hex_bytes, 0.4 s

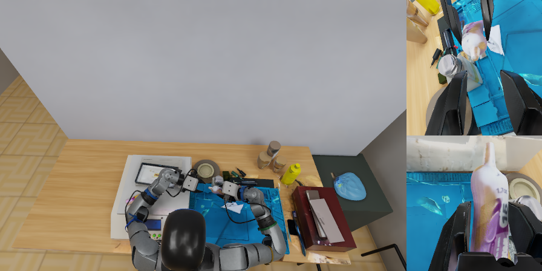R 100 893 402, -75 56 35, 23 -28 93, 33. L 19 860 404, 84 55 -3, -31 43 -85, 31. Camera 1035, 2 78 63, 100 -3 0

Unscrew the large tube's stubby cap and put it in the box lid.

8008027FC7FF7FD801FFF8027F67FB8137FC806A12
